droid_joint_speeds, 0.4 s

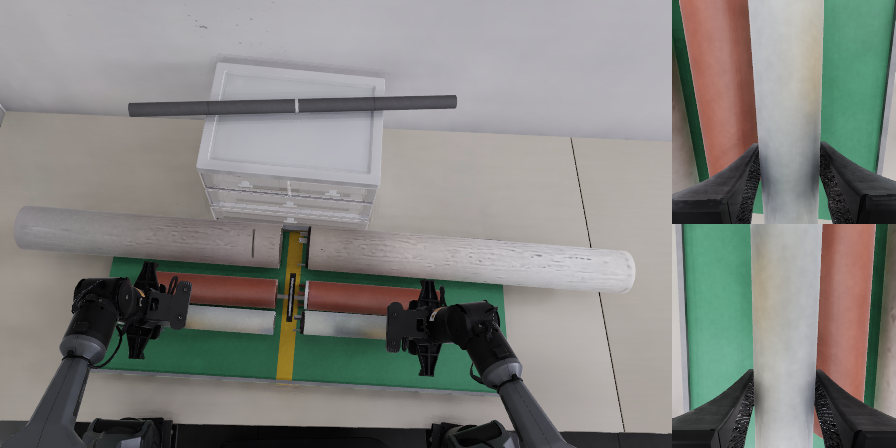R joints 25 69 -40 15 54 -80, 199 -190 141, 15 24 -96, 99 -3 14, 43. L joints -5 71 -42 -7 58 95, 213 271 139, 13 -9 -99, -99 4 -13, 42. Camera -15 0 1124, 39 -5 -92, 2 -100 6

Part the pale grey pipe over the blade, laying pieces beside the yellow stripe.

[0.15, -0.17, 0.29, 0.05, 0.00, 0.14, 1.00, 0.00, -0.17, 0.29, 0.01, 0.05, -0.01, 1.00]
